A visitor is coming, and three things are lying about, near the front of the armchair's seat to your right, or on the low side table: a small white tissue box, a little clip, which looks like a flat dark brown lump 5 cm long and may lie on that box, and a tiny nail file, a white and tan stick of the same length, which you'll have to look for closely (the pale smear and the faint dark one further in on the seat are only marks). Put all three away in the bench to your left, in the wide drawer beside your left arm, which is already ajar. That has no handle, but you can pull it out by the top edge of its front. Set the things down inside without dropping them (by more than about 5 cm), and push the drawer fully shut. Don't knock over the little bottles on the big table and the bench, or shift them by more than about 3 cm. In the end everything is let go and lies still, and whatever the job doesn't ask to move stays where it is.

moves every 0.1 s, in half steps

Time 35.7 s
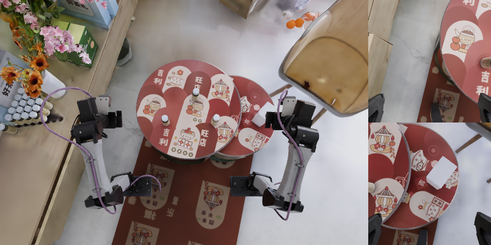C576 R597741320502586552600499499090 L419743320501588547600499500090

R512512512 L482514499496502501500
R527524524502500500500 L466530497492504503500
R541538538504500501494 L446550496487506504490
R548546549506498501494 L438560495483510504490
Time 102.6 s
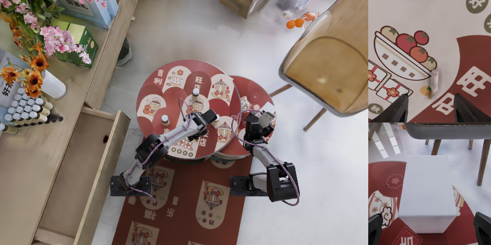C576 R601797333554553565577499436088 L512808311499600499590501543043

R517562525 L508538497500506500500
R510548518 L505528497
R508536515502494500500 L497532494
R506532515504494501500 L495536493
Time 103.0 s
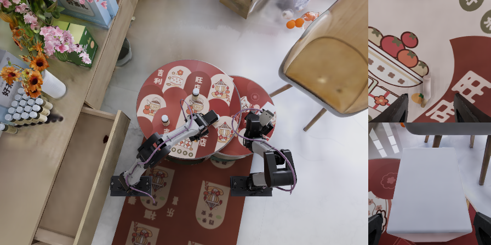C576 R603803337554553565577500436088 L514811312501600500591500542043

R507532507 L491532491
R506536501 L493530493
R506532501 L493524493
R506534499 L493524493
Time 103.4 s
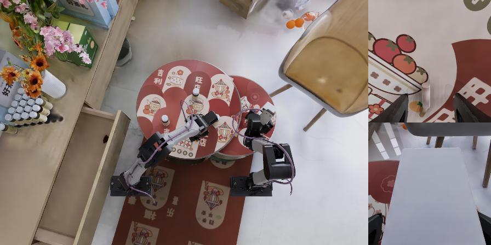C576 R605806339554552566578501437088 L515814312501600500591499542043

R505534497494498501500 L491524491
R505532497 L489520490497504504500
R504530499 L489516490
R506532501 L489512490
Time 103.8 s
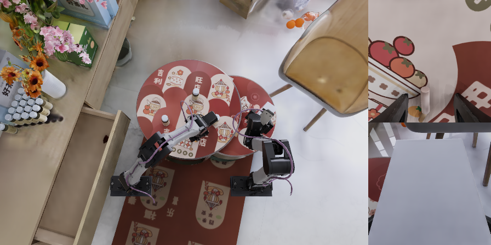C576 R606809339554553566577500437088 L515816312501600500591499542043

R504526501 L489512490497504504500
R502520500 L489512490497504504500
R500514500 L491508491
R500512500 L495506493
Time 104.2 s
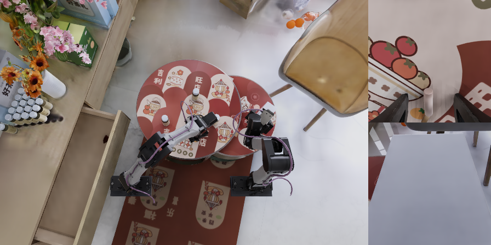C576 R606810340553553566578500437088 L514816312500600500591500541043

R500514498 L495506495
R501514496 L495504495
R499514496 L495506495
R499508496 L495506495
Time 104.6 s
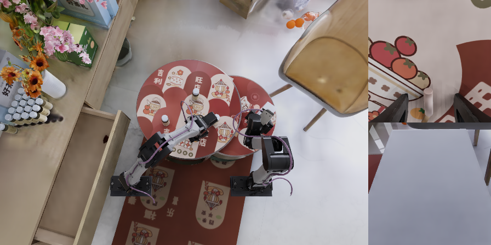C576 R606811340553554566578500437088 L514816312500600500592500540043

R499506496 L495506495
R501504496 L495506495
R501504496 L495506495
R501504496 L495504495
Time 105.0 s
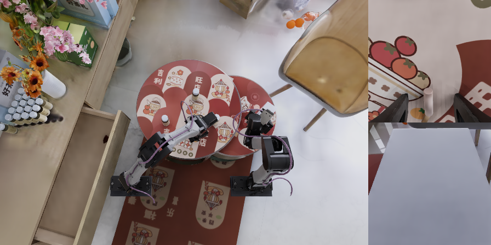C576 R606812340553554566578500438088 L514816312500600500592500540043

R501504496 L495504495
R501504496 L495506495
R501504496 L495506495
R501502496 L495506495
R501502496 L495504495
L495504495
L495506495
L495506495
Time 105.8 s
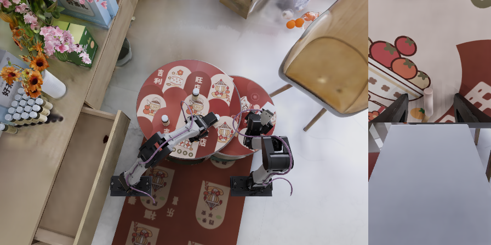C576 R606812340553554566578500438088 L514816312500600500592500540043

R500500500500500500460 L495504495
R500500500500500500460 L495502495
R500500500500500500460 L495502495498500502460
R500500500500500500460 L495502495498500502460
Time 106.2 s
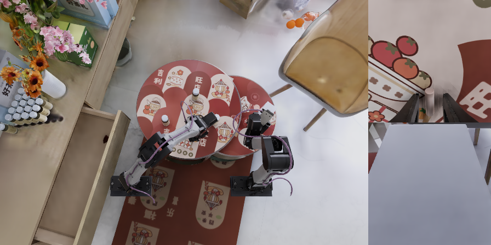C576 R606812340553554566578500438055 L514816311500600500592500540015

R500500500500500500460 L497502495498500502478
R500500500500500500460 L497502495498500502494
R500500500500500500460 L496502497498500502494
L496502497498500502494
L497502495
L497502495
L496502497
L496502497
L496502497
L496502497
L498502498
L498502498
L498502498
L498502498
L498502498
L498502498
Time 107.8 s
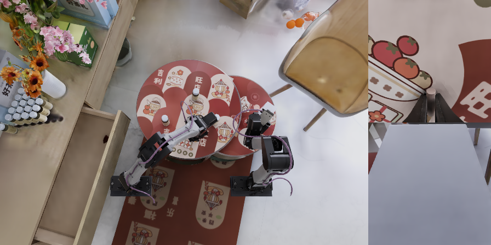C576 R606812340553554566578500438055 L514816311500600500592500540007

L498502498
hold
hold
R500480500 L498482498
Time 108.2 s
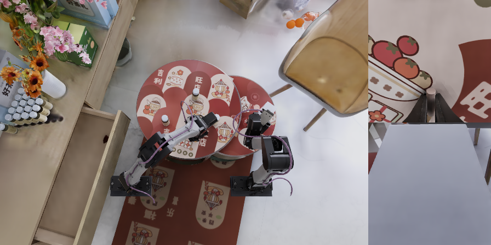C576 R606812340553554566578500438055 L514816311499600499592501540007

R500460500 L496462497
R498424498 L480430497500502498494
R496392501 L469400504503506494494
R486362500505486495490 L442378508508512489494
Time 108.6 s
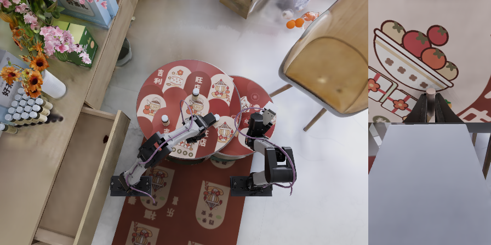C576 R606802338552555565579499438055 L508813308493599493592509537007

R477352495505472491490 L416362510512516486494
R470372482500466488490 L404384509512518486494
R466396481496466487490 L412416510514518486494
R466410485494466487490 L422446507512518488494
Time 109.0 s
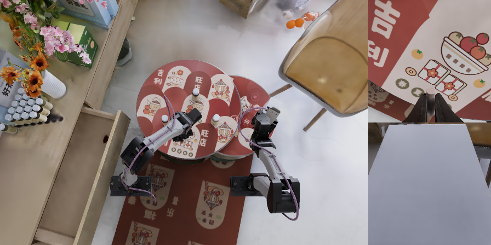C576 R603784335545551573586497449055 L491800306494600492594508532007

R471432492495472491490 L450462511514516488494
R461428492499472492490 L453464518516514486494
R451424489501470490490 L449464519518514484494
R441412486505466491490 L435466519519514482494
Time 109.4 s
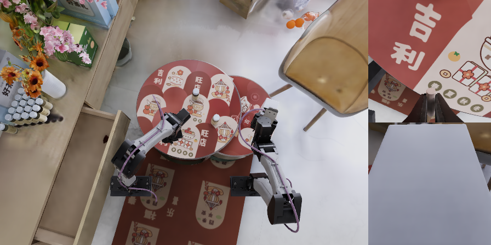C576 R597777332537553576592490462055 L478800304492599489596510526007

R453418491509472493490 L456466526521512483494
R447424489509474493490 L458468528523514483494
R438434483507474491490 L454474528523516483494
R422432477507470491490 L436476523522516485494
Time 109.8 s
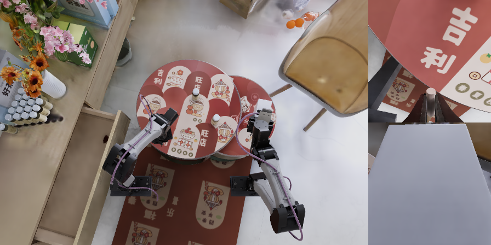C576 R588772328526553581597487478055 L467800302494599488597509521007

R446432484511478493490 L453472530522514485494
R450434483511484493490 L455474530524516485494
R444442480511484493490 L449478529524518487494
R429444474511480491490 L430480525524516487494
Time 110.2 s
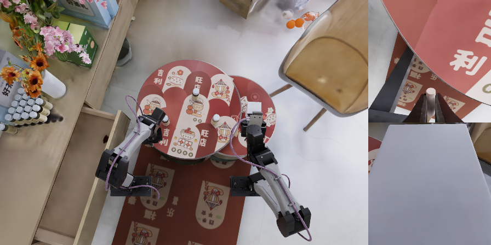C576 R576768324516553583598482492055 L456800301496599488598507517007

R446444480513486496490 L449476531524514489494
R452442481514490498490 L449478531526516489494
R448442479514490498490 L443480530525518491494
R433442474514486498490 L426482526525518491494
